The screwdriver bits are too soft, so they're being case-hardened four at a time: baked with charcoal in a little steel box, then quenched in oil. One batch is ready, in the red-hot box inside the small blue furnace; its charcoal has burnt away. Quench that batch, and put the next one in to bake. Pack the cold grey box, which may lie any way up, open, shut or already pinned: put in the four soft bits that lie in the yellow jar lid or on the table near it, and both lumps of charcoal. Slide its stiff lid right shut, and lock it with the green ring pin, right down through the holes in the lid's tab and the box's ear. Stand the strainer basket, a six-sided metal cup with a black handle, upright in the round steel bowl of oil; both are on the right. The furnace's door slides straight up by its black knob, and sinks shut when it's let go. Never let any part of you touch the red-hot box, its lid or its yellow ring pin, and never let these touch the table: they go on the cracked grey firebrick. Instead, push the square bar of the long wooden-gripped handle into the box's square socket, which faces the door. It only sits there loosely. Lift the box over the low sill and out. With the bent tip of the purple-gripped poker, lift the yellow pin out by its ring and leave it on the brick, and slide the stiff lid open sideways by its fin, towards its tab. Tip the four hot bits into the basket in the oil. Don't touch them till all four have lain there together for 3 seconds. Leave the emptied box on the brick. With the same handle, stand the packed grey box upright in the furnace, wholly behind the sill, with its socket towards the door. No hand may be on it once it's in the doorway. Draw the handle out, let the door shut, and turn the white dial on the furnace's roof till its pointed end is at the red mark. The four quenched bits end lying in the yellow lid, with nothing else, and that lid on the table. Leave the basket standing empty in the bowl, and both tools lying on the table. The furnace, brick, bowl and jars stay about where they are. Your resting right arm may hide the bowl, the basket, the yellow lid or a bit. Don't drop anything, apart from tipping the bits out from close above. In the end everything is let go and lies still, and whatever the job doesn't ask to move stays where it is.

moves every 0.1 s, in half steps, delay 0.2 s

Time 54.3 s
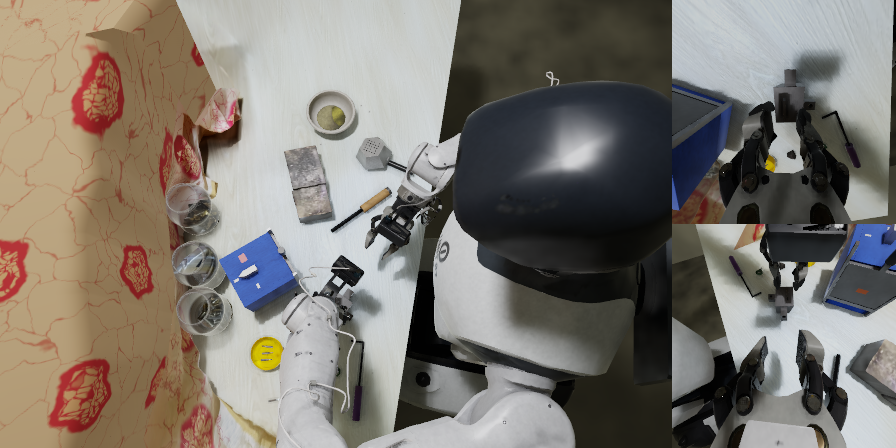C574 R518770304452551429418502557041e627726373 L496780278517595526581502442029e493665206

R479532472 L495496491515498489500e511522462
R479534472 L496492499517498488500
R482530472 L494496495513498490500
R484524479 L495496496512498492500
R489514488 L497498497507498495500
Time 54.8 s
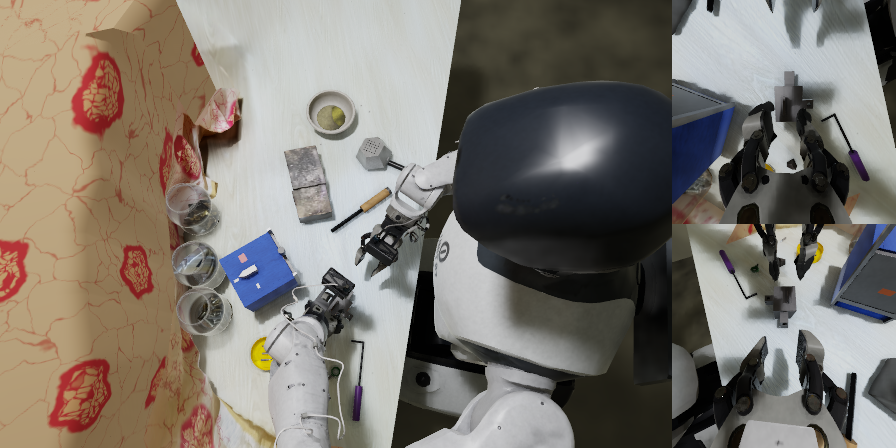C574 R512780296452551429418502557041e621734367 L495778276528586542582502442029e495669195

R492512491 L495498496508500494500
R493512489 L497496497509500492500
R493512489 L494498495508498494500
R492510491 L497496497509500495500
R494510492 L495498496508500494500
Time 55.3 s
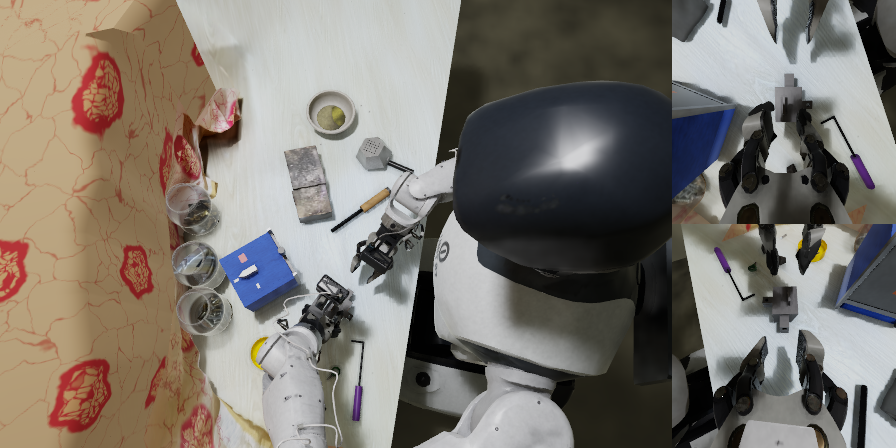C574 R510784293452550429418502557041e618737364 L495777276533581549582501443029e497672193

R494510492 L495498496508498494500
R495506496 L494496498511498493500
L495496496512500492500
L495498496507500495500
L496500499
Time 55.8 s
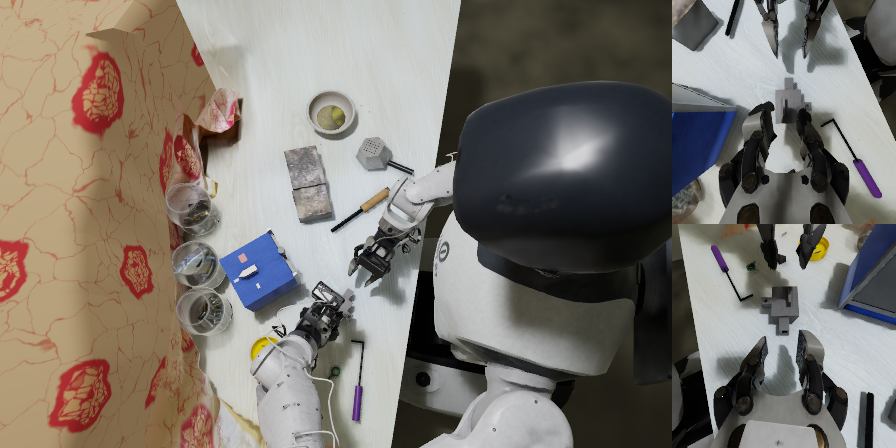C574 R509786291452550429418502557041e617738363 L495776275537574556582502443029e497674191

L497500500
hold
hold
hold
hold
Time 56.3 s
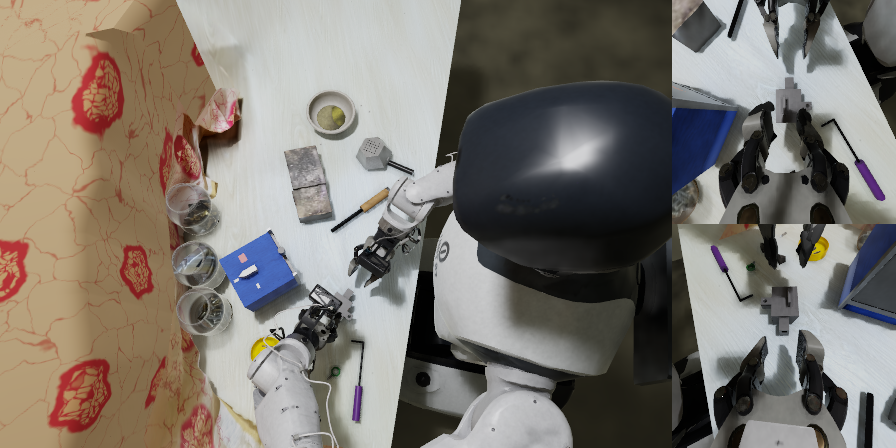C574 R509786291451551429418502557041e616739362 L494776275538573557582501443029e497676191

R492514491 L507518514
R483530483 L515538526
R480534478 L516546518
R478532476 L509546508
R481524473 L503526503498500499482
R482518475 L502508501498500499482
R490508484499500502460 L497500500500500500489
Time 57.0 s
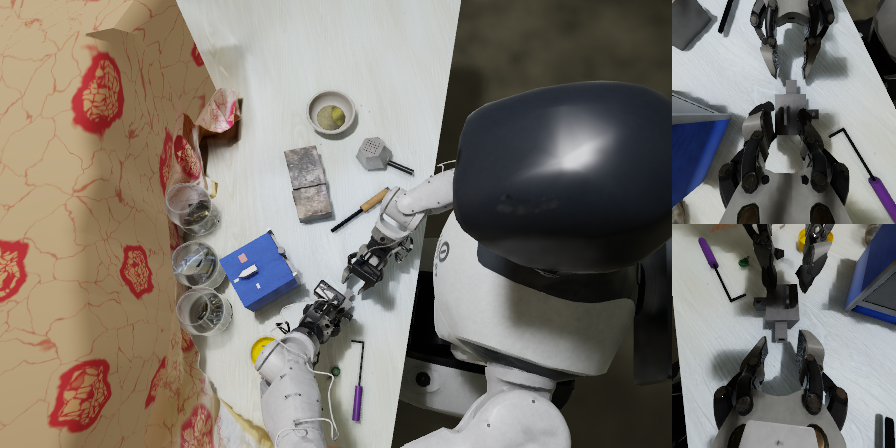C574 R505793287451551429418501557041e612741359 L496785278538573557582501443026e496680195

R497502495499500502460
R501502498500500500474
R502502501501500498482
R502502501501500498482
R502502501500500500482
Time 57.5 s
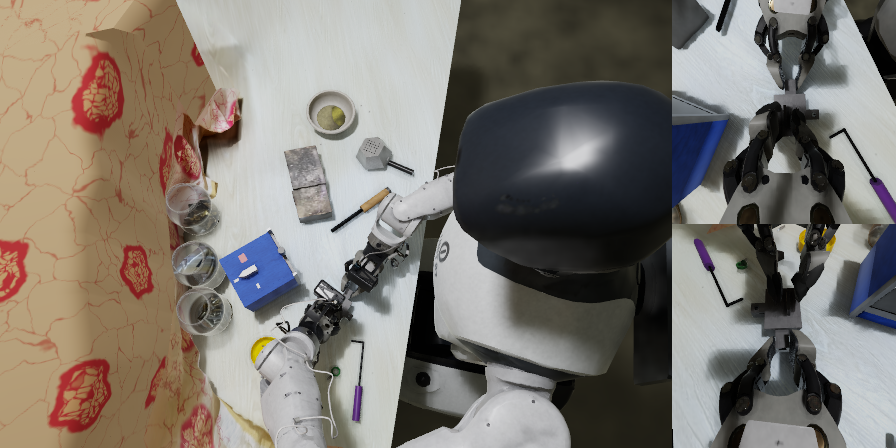C574 R503794284451550429418501557019e610743357 L496785278539573557582501443013e496681196

hold
hold
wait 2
L508500494
L517500488
L521500484
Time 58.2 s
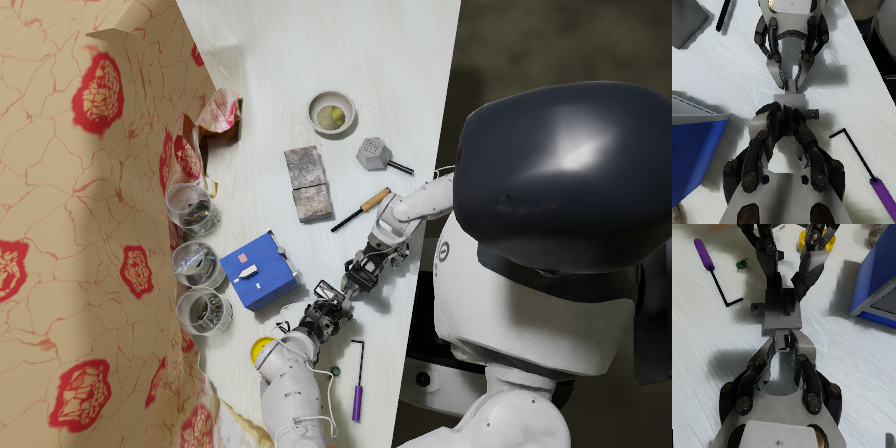C574 R503794284451550428418501557019e610743357 L497785278539573557582501443013e496681195

L521500484
L524502484
L524502484e512504476
L523502482e512504476
L522500487
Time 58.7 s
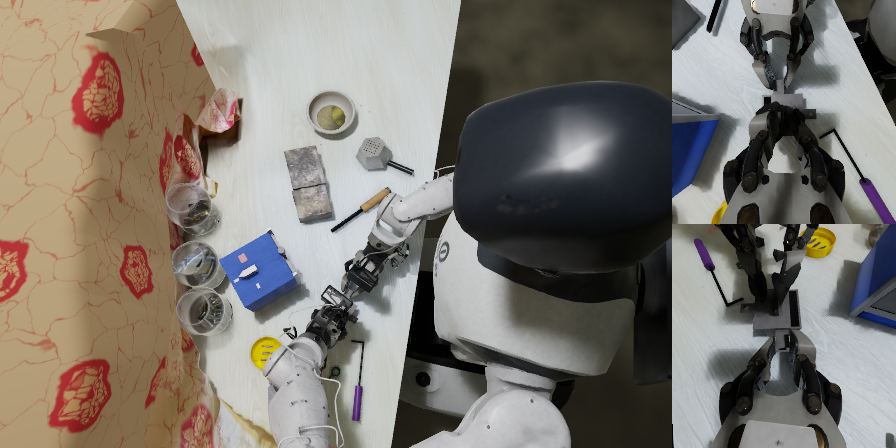C574 R503794284451550428418501557019e610743357 L501785275538573557582502443013e497680192

L516500490
L516502490
L516502490
L517500488
L515500492
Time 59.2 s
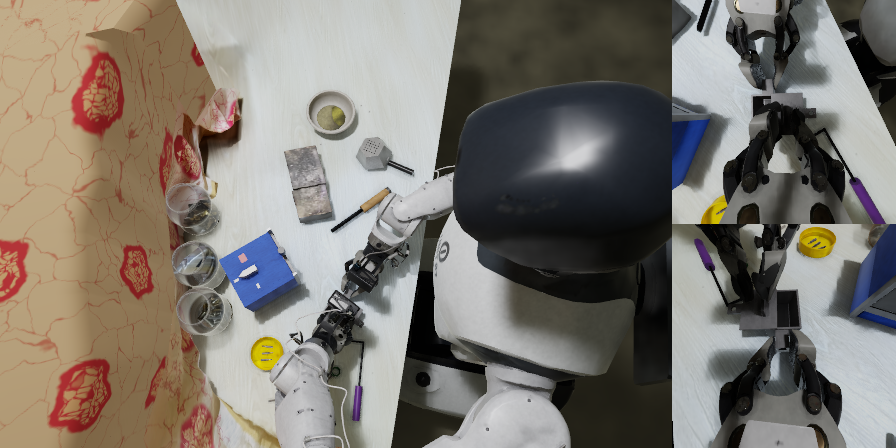C574 R503794284451550428418501557019e610743357 L504785272538573557582502443013e499680188

L509500495
L505500497
L504500498
hold
hold
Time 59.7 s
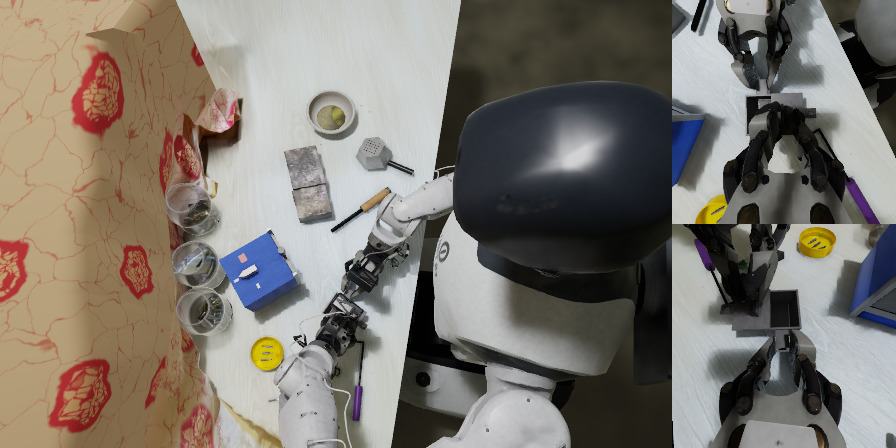C574 R503794284451550428418501557019e610743357 L506785271539573557582501443013e500680187

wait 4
R500500500500500500518 L500500500500500500513
R500500500500500500518 L500500500500500500513
R500498497500498500514 L500500500500500500508
R499496494 L497500500
R498496496 L497500500
R498496496
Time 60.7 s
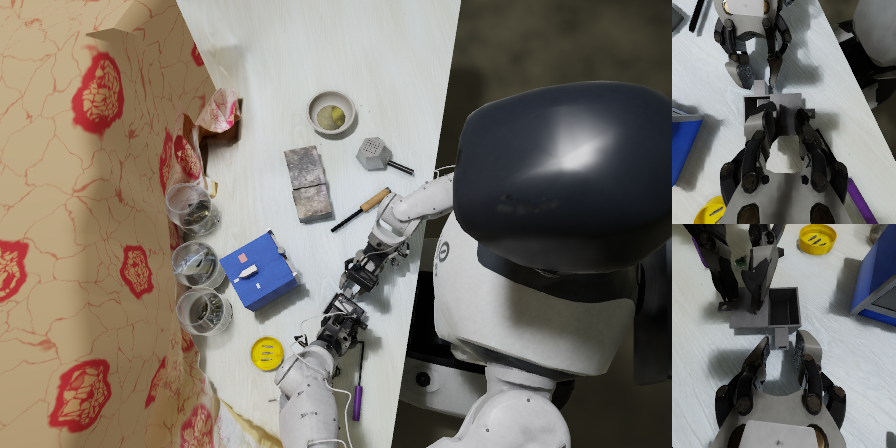C574 R503795285451551429418501557035e610742358 L507785271539573557582501443025e500679187

R500496497
R508480512 L497478500
R519464527 L497454500
R516460547503504497500 L475462495497510510492
R511460556505508494500 L458480488493520518492
R504466548505508497500 L459490490493516515495
R500470550507508495500 L462496492494514513500
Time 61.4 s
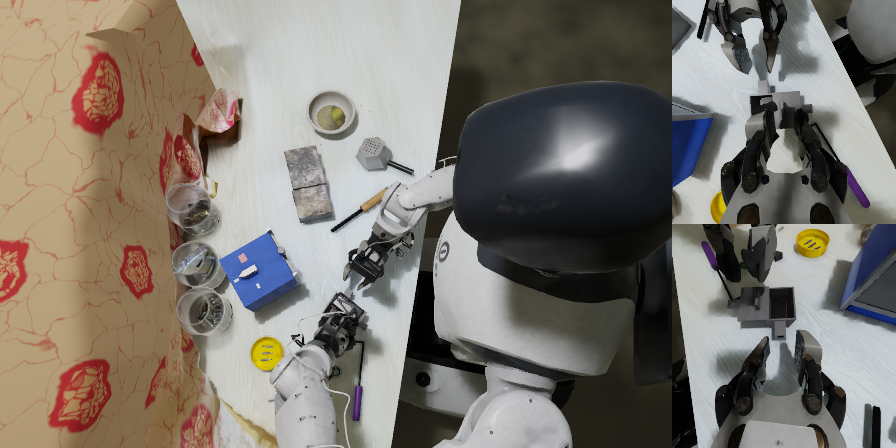C574 R506788291451552430419502558035e613740361 L504780270539575553579503438020e500676186

R495470559508510494500 L462502489493516515500
R492466566509512495500 L459502490493516515500
R497478541507508495500 L474500494495510509500
R497478541507508495500 L472502493495510509500
R498476556506512492500 L466504487494516513500
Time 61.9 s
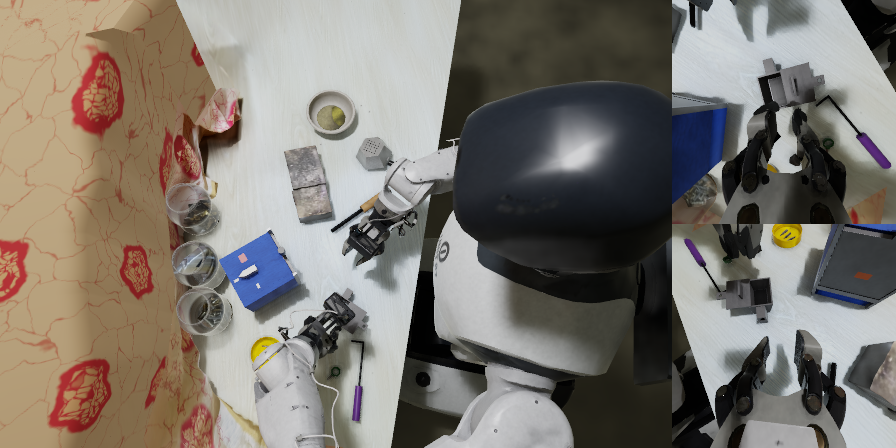C574 R505781306449560438424502565035e617737365 L494779267536583542568508427018e498671190

R496470570508514494500 L458502488492516516500
R498482546505508497500 L472500493494510511500
R501484545505510497540 L474502491495510509500
R507484560505514494540 L467504486493514512500
R506480570505514494540 L461504488493516515500e487476534
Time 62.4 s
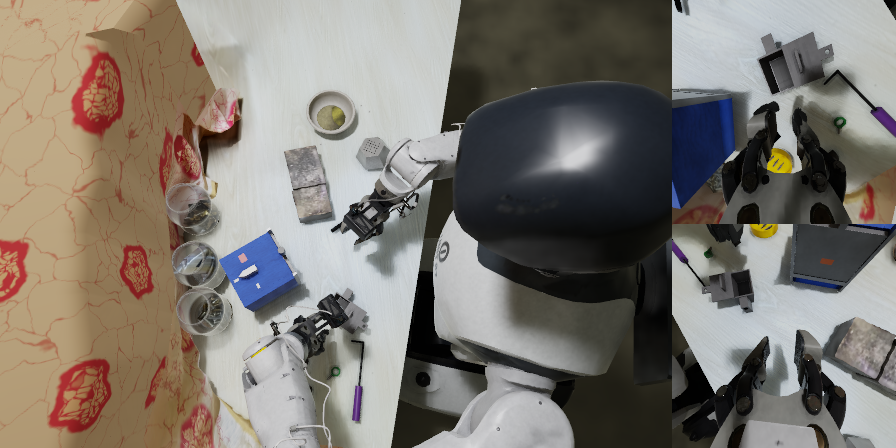C574 R505776319447565446430503572042e619735368 L488780265532588534558510420018e496669194

R504490545504510495532 L474502494495510509500e491478529
R506492546505510497520 L471502488494512511500
R513492560504514495509 L465502486494516513500
R514490574504518495500 L461502488493516515500
R511494546501510496500 L474502494494510511500
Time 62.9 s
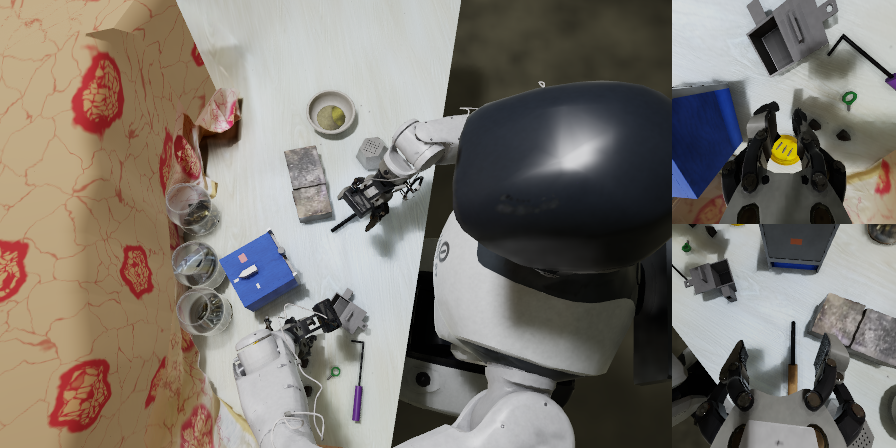C574 R507772335444570455440503580099e623731371 L479781262525594525545511411018e494666200

R511496546502510494500 L474502494495510509500
R513494563504514495500 L465502486493516512500
R515492575504518495500 L457502485493516515500
R511496546503512497500 L472500493497510510500
R511496546504510495500 L475502492495510509500
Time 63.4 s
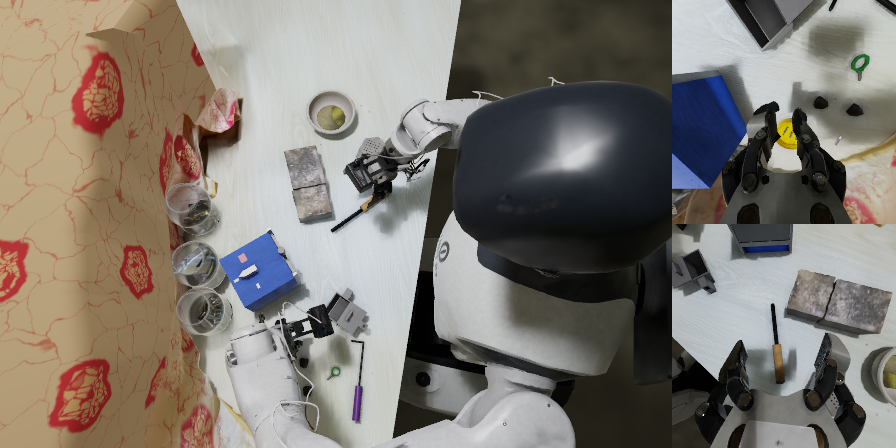C574 R510771351442573464451504587100e627727372 L471781260517597516532510406018e493664205

R514494561502514494500 L466504490493516512500e497488526
R515492575504518495500 L461502488492516516500
R512498549503512497500 L472500490494510511500
R511498546501512496500 L474500491495510509500
R515494560502516494500 L465502489494516513500
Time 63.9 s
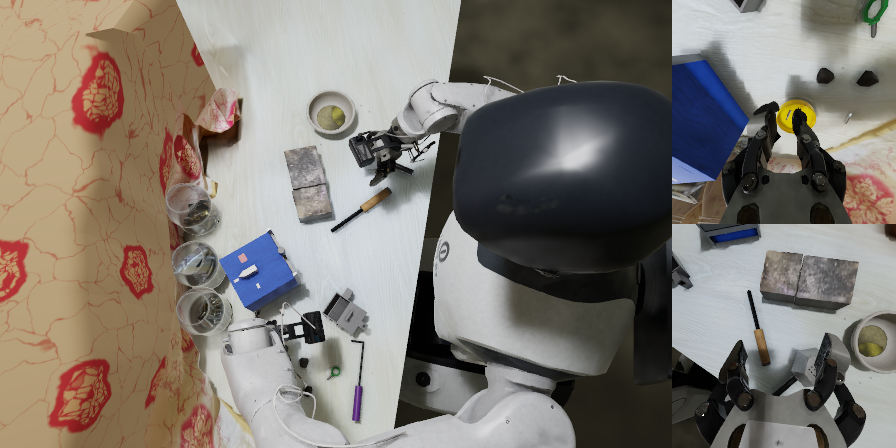C574 R513769364441576472461503592100e631724373 L464782258509599509520507402018e492662210

R517494574505518494500 L461502488493516515500
R510496547503510497500 L475502492495510509500
R508496546501510496500 L481502495496508507500
R512496551502512494500 L482500493496508507500
R512494554504514495500 L483500496498506506500
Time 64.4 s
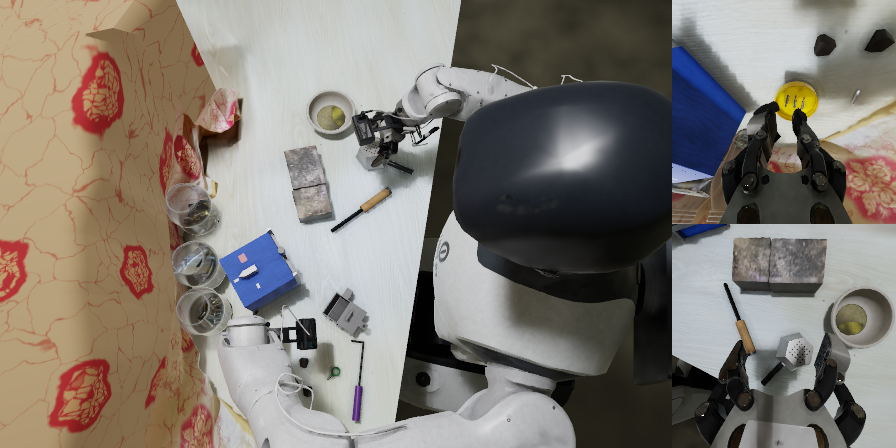C574 R516768378442579480472504596100e632722373 L458783256501600504508504400018e492661213

R511496543503510497500 L484500497498504506500
R508498530501506498500 L490500497
R506498524501506498500 L495500496
R505498522500506497500
R505498519
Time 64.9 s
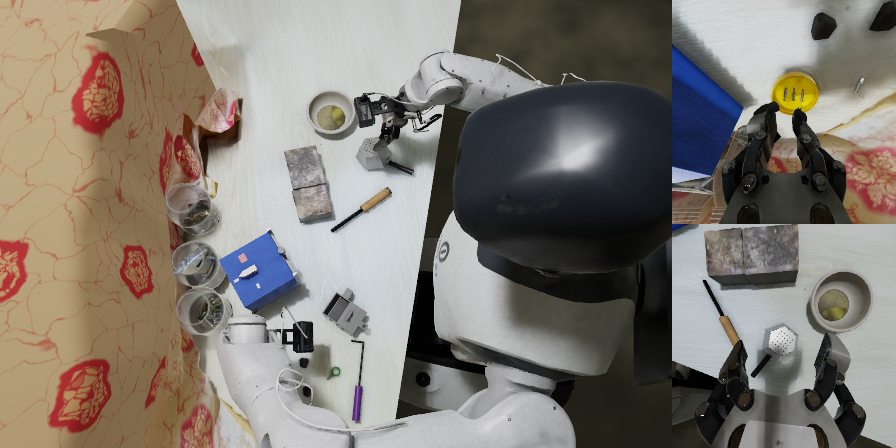C574 R519767388443581486480502598100e632722374 L455783255497600502505502400018e492661214

R503496518501504498500
R503496515
R501496514503504500500
R501498514
R501498511
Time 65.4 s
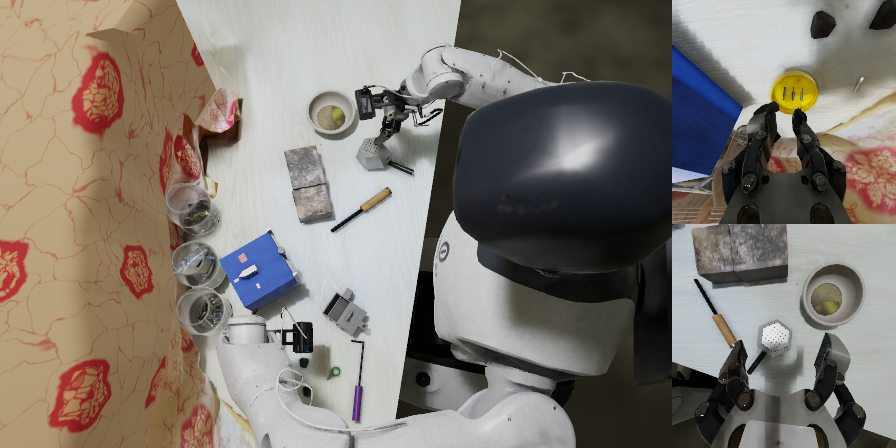C574 R520767392444582488483503599100e632721374 L455783255497600502505502400018e492661214

R501498508
hold
hold
hold
hold
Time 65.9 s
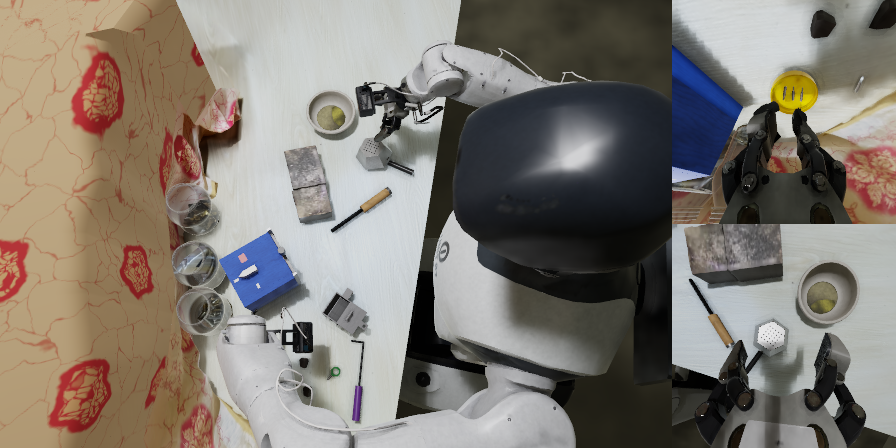C574 R520767394444582489484502599100e632721375 L455783255497600502505502400018e492662214

L502512501500510500500
L504526501500518500500
L511538499498520499500
L513540497498520499500
L510532501498516499500
L508526499498510499500
L506522499
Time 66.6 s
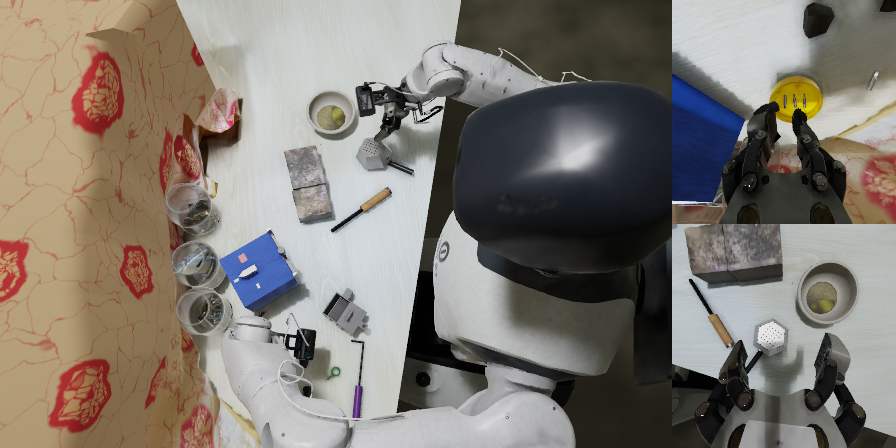C574 R520767394444582490484502599100e632721375 L456790255497600503488502401018e491665217

L506520499500504500500
L503514503
L503514500
L502516501
L503518500
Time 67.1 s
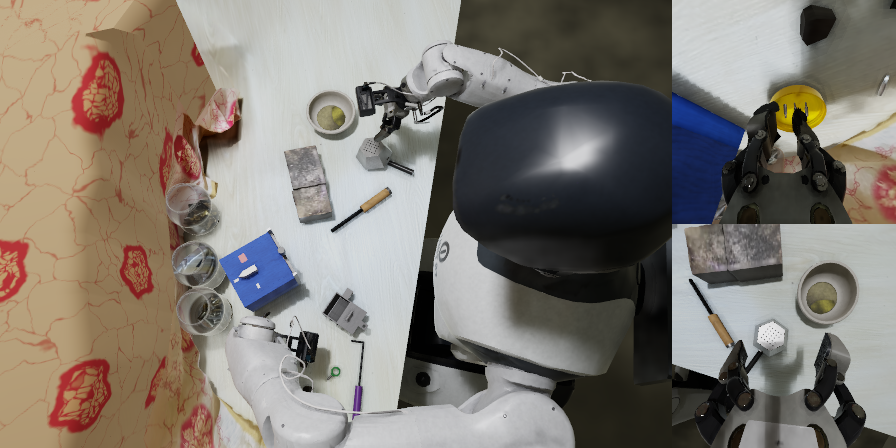C574 R520767394444582490484502599100e632721375 L457793255497600503485502401018e491668218

L504516501
L504510501500500497482
L504508501500500497482
L503504500500500500493
L503502500
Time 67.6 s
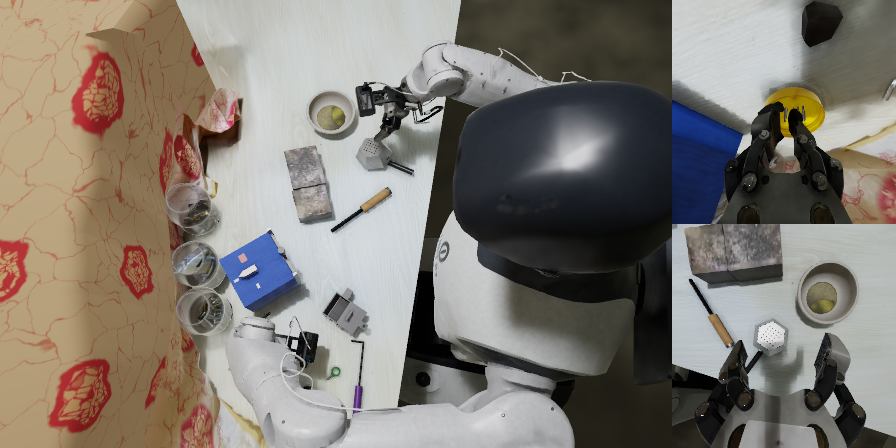C574 R520767394444582490484502599100e632721375 L457796255498600503485502401003e491670219

L504502501
L504502501
L504502501
L504502501
L504502501
L504502501
L504502501
L504502501
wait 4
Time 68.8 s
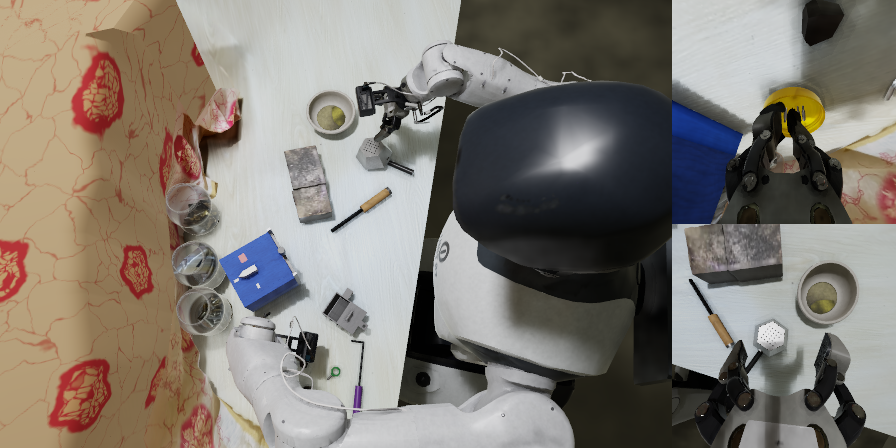C574 R520767394444582490484502599100e632721375 L457796255497600503485502401003e491669218

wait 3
L503478500
L503456500
L511442512500486503498
L526442522500474503498
L546462533503472500498
L546480536502468501498
L551490535502466501498
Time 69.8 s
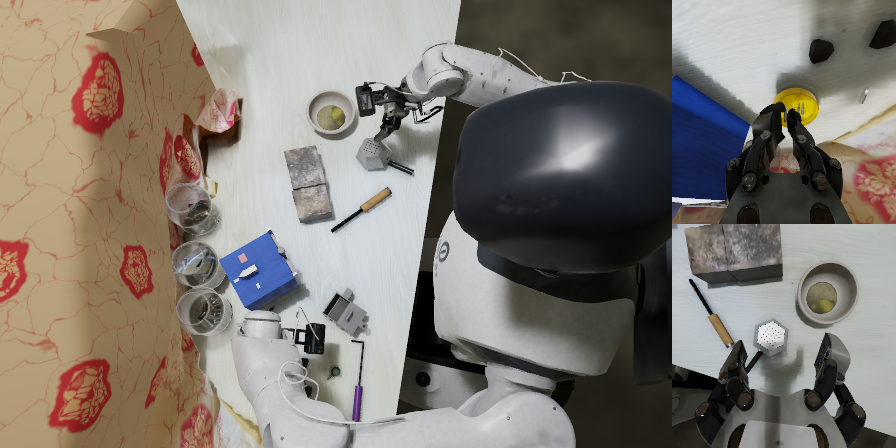C574 R520767394444582490484502599100e632721375 L464786258497600502501502400003e491663215

L553492536502466501498
L554492535501466498498
L554492535503466500498
L553492534502466501498e498496514
L556492533500468500498e497490526
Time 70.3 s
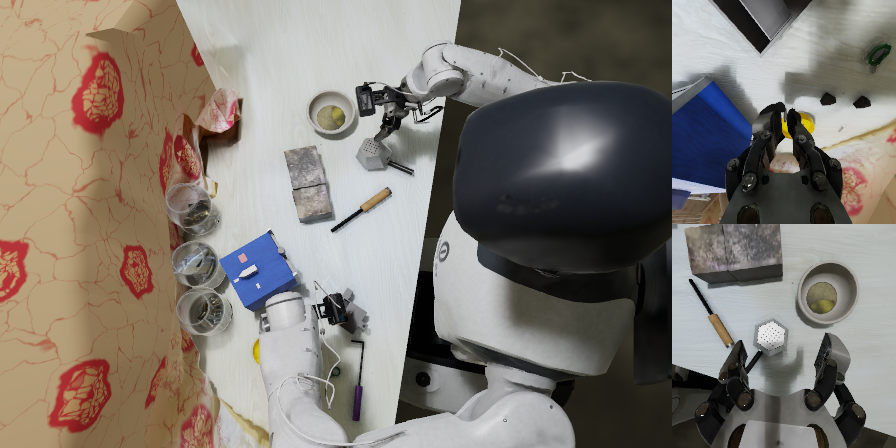C574 R520767394444582490484502599100e632721375 L477784266497600501534502406003e492665212

L547490531499468502498
L543492530502470501498
L526496522502482501498
L523496516500486503498
L522494518500482503500
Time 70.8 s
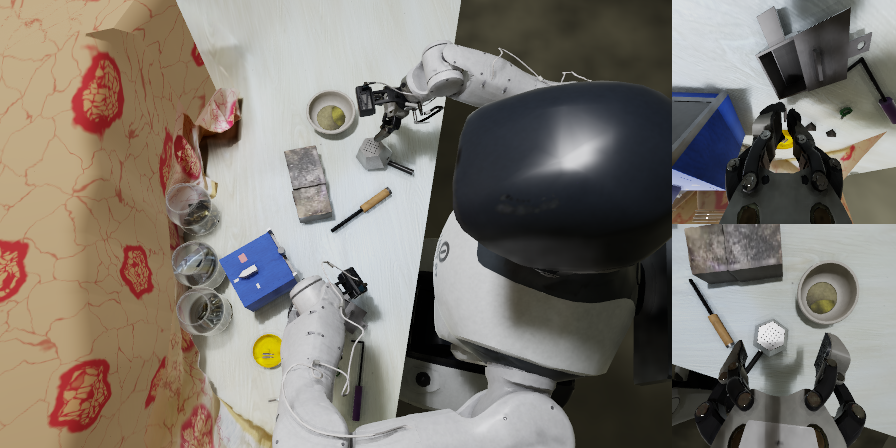C574 R520767394444582490484502599100e632721375 L489783272497600500557502418001e491665215

L524496518500486500500
L514496514500488500500
L500500500500500500500
L500500500500500500500
hold
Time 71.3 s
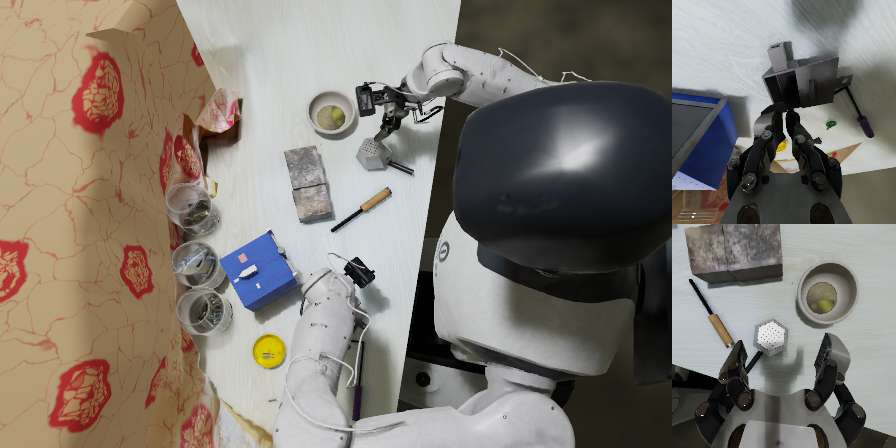C574 R520767394444582490484502599100e632721375 L495782275497600499567501425000e491666217

hold
L495498503
L495498503
L494498501
L494500501
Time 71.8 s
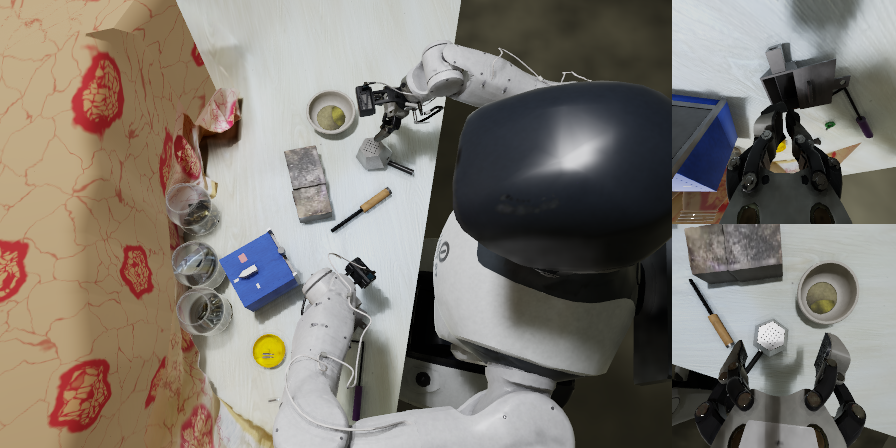C574 R520767394444582490484502599100e632721375 L495783275498600499567501426000e491666217

L494500501
L497498500
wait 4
L497500497500494500517
L494500495500488500517
L488502493500480500513
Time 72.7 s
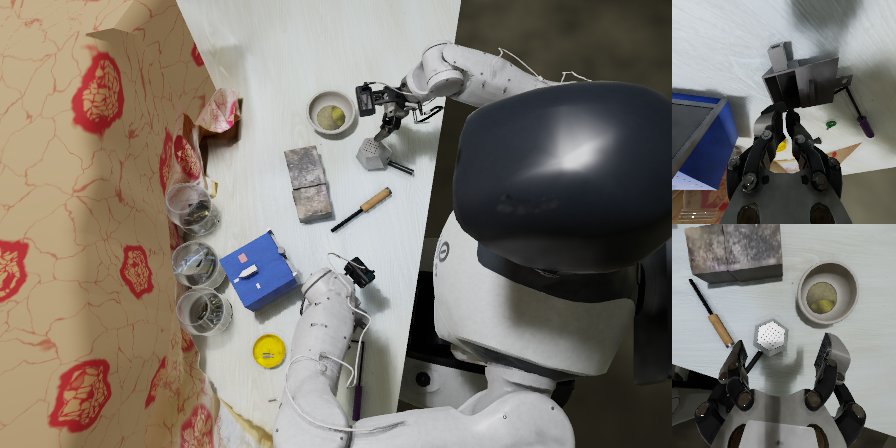C574 R520767394444582490484502599100e632721375 L495782275497600499568501427002e491666217

L484502492502472501500
L481502489500468503500
L482502487499468502500
L483502489500470500500
L485502490500472500500e502516476
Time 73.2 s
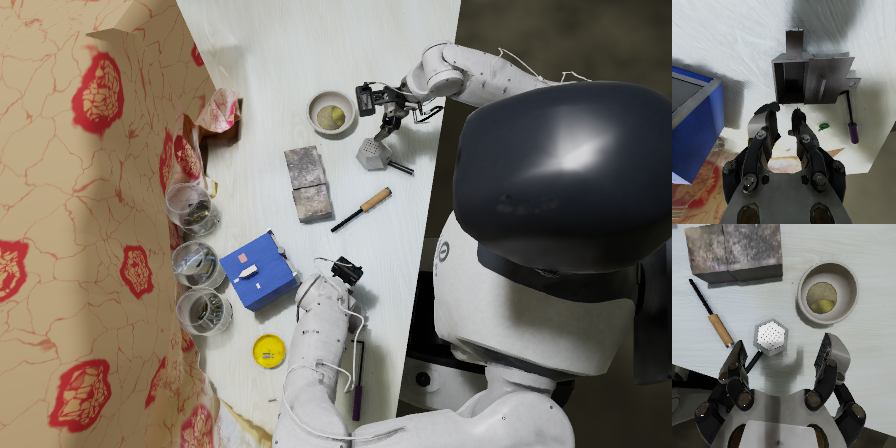C574 R520767394444582490484502599100e632721375 L491782272496600499583502444016e491667214

L488504493500480500500e503516481
L491504495501482498500
L489502494500480500500
L488502493500482503500
L492502494500484500500
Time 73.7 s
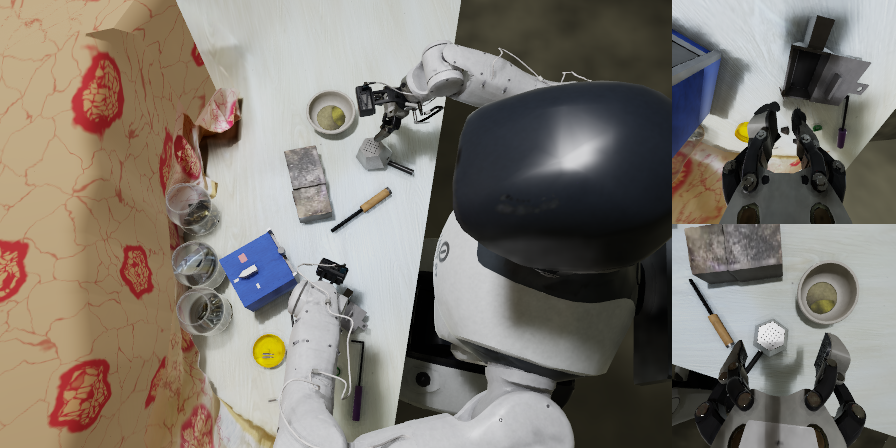C574 R520767394444582490484502599100e632721375 L487782269497600498594503465016e492669210

L495502493500484500500
L494502498500492500500
hold
hold
hold
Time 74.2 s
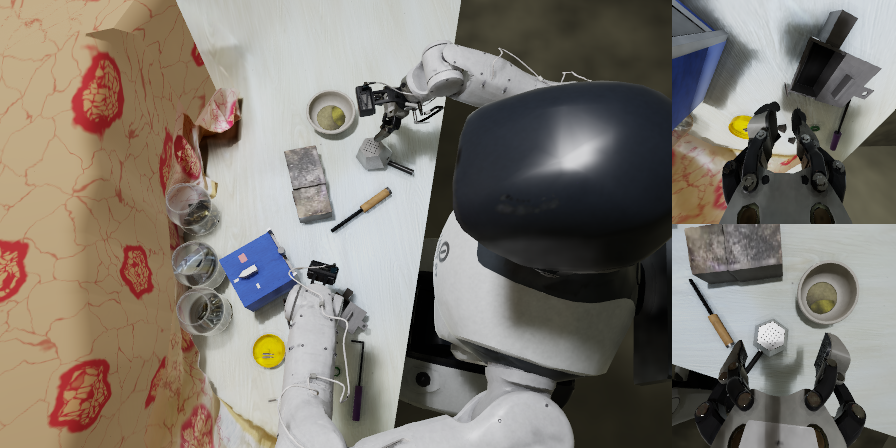C574 R520767394444582490484502599100e632721375 L486782268496600498596503474016e492670208

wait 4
L503514500500506500500
L507528498501514498500
L508540496500510497500
L504540495
L501536496
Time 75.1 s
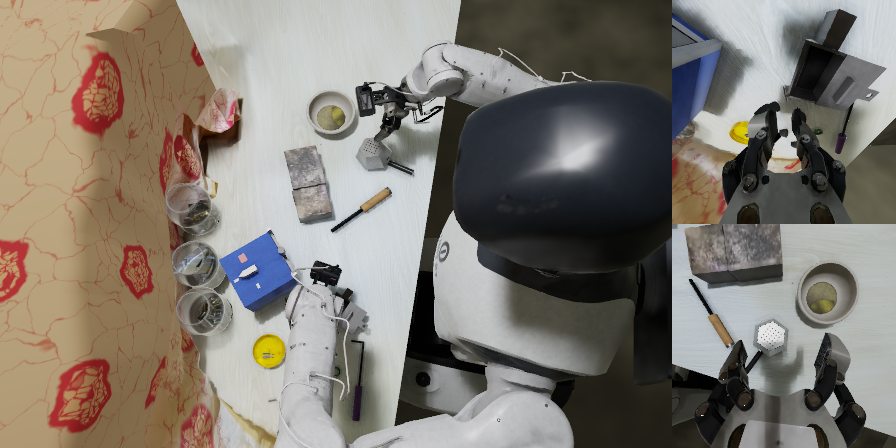C574 R520767394444582490484502599100e632721375 L486787269497600499595502468016e492672210

L501522496
L500518497
L498518499
L500518497
L500512497
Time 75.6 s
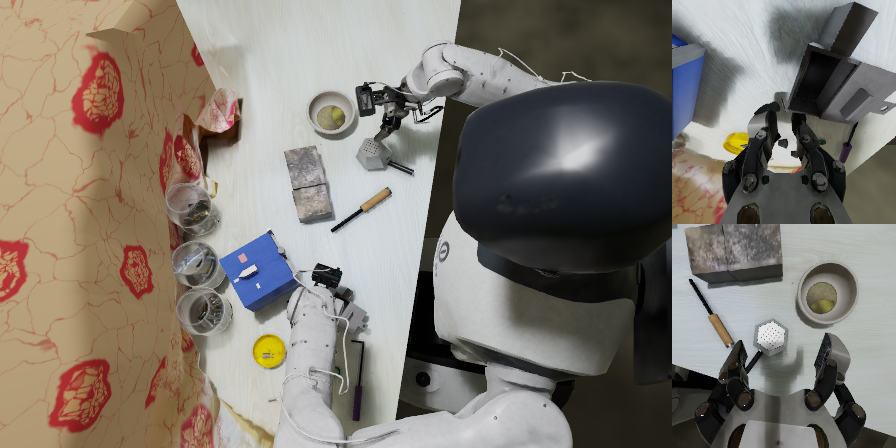C574 R520767394444582490484502599100e632721375 L487793269497600499595502468016e491676212

L500510497
L500514497
L500516497e503518497
L500514497e503518497
L501506498500502500484
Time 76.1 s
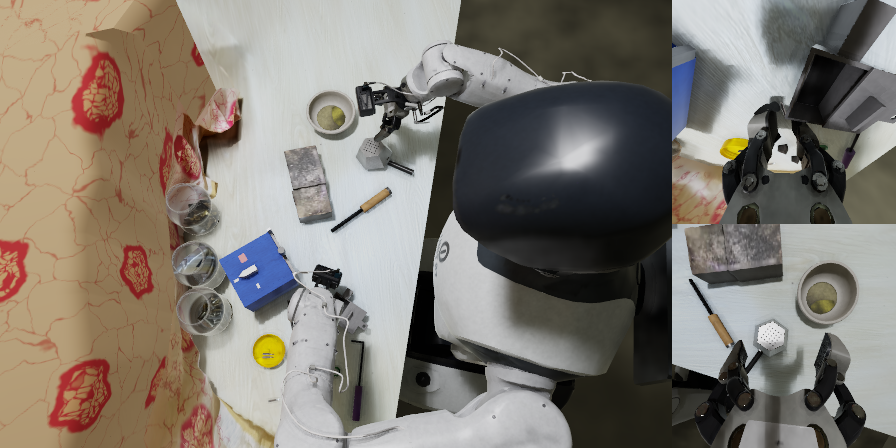C574 R520767394444582490484502599100e632721375 L487796268497600498595502467016e491678212

L501504498500502500484
L503504497500500500493
L503502497
L503502497
L503502497
